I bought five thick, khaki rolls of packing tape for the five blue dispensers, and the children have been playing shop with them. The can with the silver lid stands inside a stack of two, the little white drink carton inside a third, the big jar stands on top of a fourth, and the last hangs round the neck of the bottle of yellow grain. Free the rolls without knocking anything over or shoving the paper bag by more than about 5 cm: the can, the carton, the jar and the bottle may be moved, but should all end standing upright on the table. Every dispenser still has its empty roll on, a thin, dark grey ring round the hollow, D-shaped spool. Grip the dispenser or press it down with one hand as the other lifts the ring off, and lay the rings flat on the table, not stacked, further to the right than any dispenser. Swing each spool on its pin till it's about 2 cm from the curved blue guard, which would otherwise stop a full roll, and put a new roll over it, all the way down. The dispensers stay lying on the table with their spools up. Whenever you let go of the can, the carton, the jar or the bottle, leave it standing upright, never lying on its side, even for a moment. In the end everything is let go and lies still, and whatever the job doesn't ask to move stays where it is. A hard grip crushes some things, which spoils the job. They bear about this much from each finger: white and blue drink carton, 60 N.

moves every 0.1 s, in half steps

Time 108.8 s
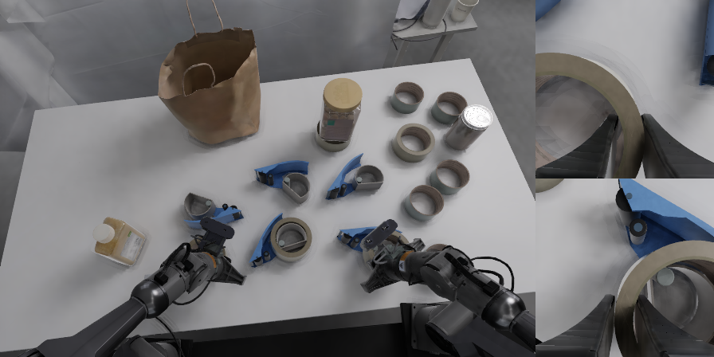C565 R548700287473593526582508556015 L456710290512597522590498457014

L507484509
L507484509
L507484509
L505488507
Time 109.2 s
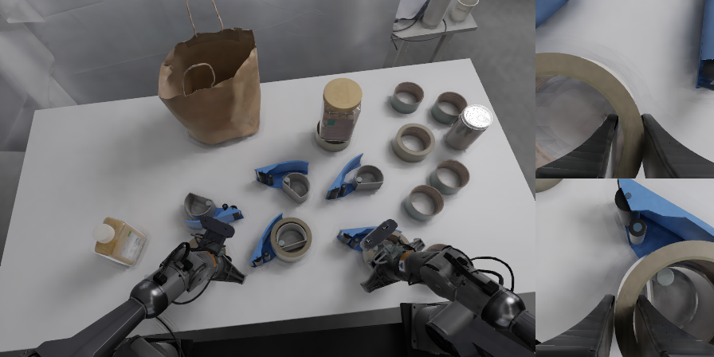C565 R548700287473593526582508556015 L457709291513596523590498457014

L503492504
hold
hold
hold
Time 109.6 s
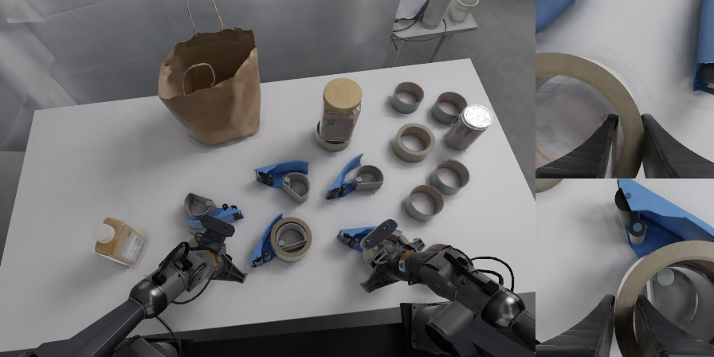C565 R548700287473593526582508556015 L457708292514596523590497457014

hold
R500508500502500496490 L498476500500498502490
R498518500505500493490 L496450500
R498528500507500491490 L485428510499486506490
R498534500509502491490 L473418519499474508490
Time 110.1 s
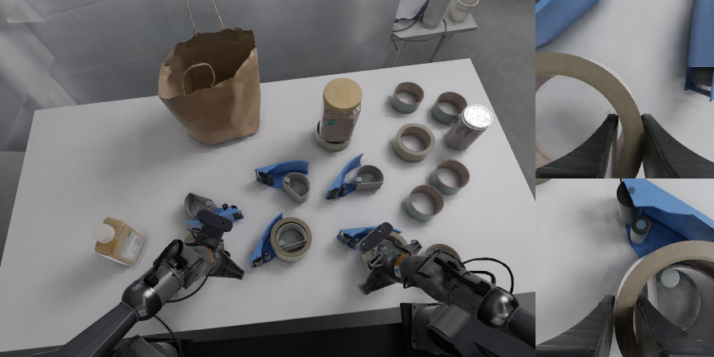C565 R548704287477593529582503557015 L457699293512596524592498460014

R500536500507502495490 L465430542502452502490
R500534502 L458446561504434499490
R500522502 L459466586503416488490
R500510502 L460482600502406482490
